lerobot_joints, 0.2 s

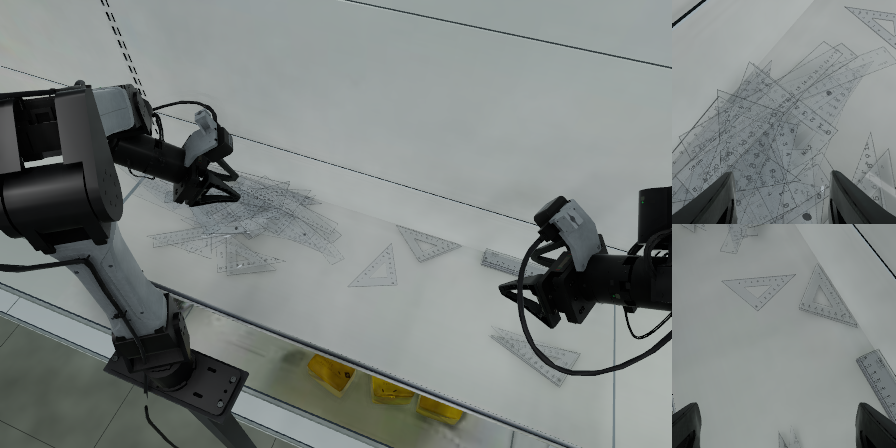R joints 17 73 55 -41 -36 -37, 259 -126 176, 22 69 -69, 92 -39 -9, 78. L joints 34 95 60 -59 50 92, 291 354 111, 39 -66 -64, -84 -55 5, 46. Camera -122 -1 725, 54 21 -82, 37 -93 0
{"right_j1.pos": 17.2, "right_j2.pos": 73.1, "right_j3.pos": 54.7, "right_j4.pos": -40.5, "right_j5.pos": -36.2, "right_j6.pos": -36.9, "right_grip.pos": 79, "left_j1.pos": 34.4, "left_j2.pos": 95.1, "left_j3.pos": 59.9, "left_j4.pos": -59.2, "left_j5.pos": 50.0, "left_j6.pos": 92.1, "left_grip.pos": 47}

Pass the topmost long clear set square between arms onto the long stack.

{"right_j1.pos": 20.8, "right_j2.pos": 77.8, "right_j3.pos": 53.7, "right_j4.pos": -36.6, "right_j5.pos": -41.7, "right_j6.pos": -42.1, "right_grip.pos": 78, "left_j1.pos": 34.8, "left_j2.pos": 100.3, "left_j3.pos": 61.3, "left_j4.pos": -58.5, "left_j5.pos": 53.8, "left_j6.pos": 100.8, "left_grip.pos": 47}
